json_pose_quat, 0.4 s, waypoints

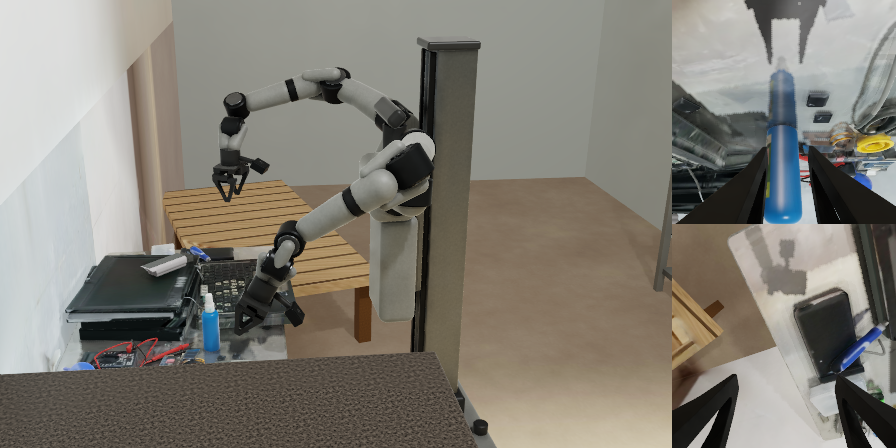R 428 -294 177, 0 0 -100, 42 91 0, 67. L 431 288 59, 46 -12 -88, 25 97 -1, 29. Base. Camera 458 1825 855, -14 -93 -34, -99 15 0
{"right": {"position": [0.428, -0.294, 0.177], "rotation": [0.000, -0.213, -0.977, 0.001], "gripper": 0.067}, "left": {"position": [0.431, 0.288, 0.059], "rotation": [0.245, 0.120, 0.961, -0.034], "gripper": 0.029}, "base": [0.000, 0.000, 0.000]}

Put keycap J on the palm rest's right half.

{"right": {"rotation": [0.000, -0.214, -0.977, 0.001], "gripper": 0.068}, "left": {"position": [0.466, 0.316, 0.029], "rotation": [0.253, 0.112, 0.960, -0.032], "gripper": 0.030}}
